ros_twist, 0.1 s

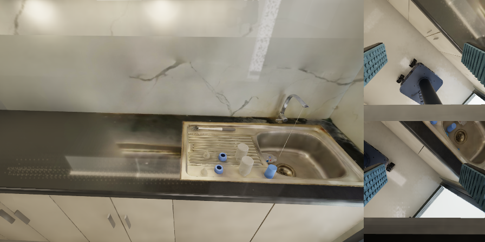R 346 -495 404, 29 3 -96, 61 -77 17, 84. L 349 502 399, 28 0 -96, 64 -75 18, 84. Base. Head 0 37. Camera 103 2 724, 80 0 -61, 0 -100 0

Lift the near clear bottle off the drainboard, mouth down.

right_twist: {linear: {x: 0.000, y: 0.000, z: 0.000}, angular: {x: 0.00, y: 0.00, z: 0.00}}
right_gripper: {position: 0.084}
left_twist: {linear: {x: 0.000, y: 0.000, z: 0.000}, angular: {x: 0.00, y: 0.00, z: 0.00}}
left_gripper: {position: 0.084}
cmd_vel: {linear: {x: 0.049, y: 0.016}, angular: {z: 0.00}}
head: {pan: 0.00, tilt: 0.00}
